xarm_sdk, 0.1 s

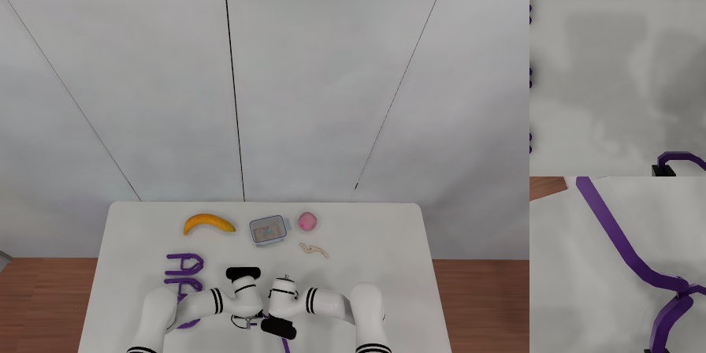R 353 -96 61, 20 -6 -98, 28 96 0, 11. L 294 15 62, 0 1 -100, 0 -100 -1, 5. Camera 67 -22 1351, 50 -1 -87, -1 -100 1
right.set_servo_cartesian([352.6, -96.0, 61.2, 179.9, 11.7, 163.7])
right.set_gripper_position(149)
left.set_servo_cartesian([293.9, 14.5, 61.7, -179.5, 0.0, 0.1])
left.set_gripper_position(71)

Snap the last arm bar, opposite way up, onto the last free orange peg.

right.set_servo_cartesian([351.5, -94.1, 60.2, 179.7, 11.5, 163.7])
right.set_gripper_position(0)
left.set_servo_cartesian([293.7, 15.2, 62.0, -179.6, 0.1, 0.1])
left.set_gripper_position(0)
